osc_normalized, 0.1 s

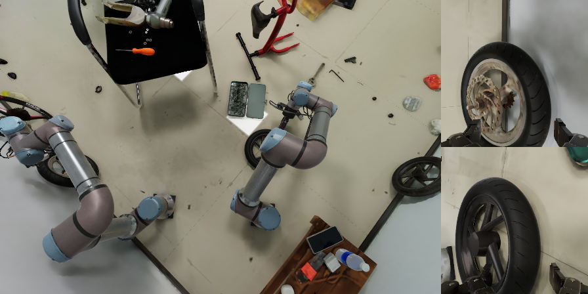R 511 -379 51, -67 30 -68, 62 -27 -73, 72. L 194 823 325, -32 24 -91, -73 55 41, 88. Camera 109 -94 1334, 21 6 -98, 8 -100 -4

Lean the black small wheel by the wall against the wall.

[-0.002, 0.016, -0.010, 0.000, 0.000, 0.000, -0.64, 0.000, 0.000, 0.000, 0.000, 0.000, 0.000, -1.00]
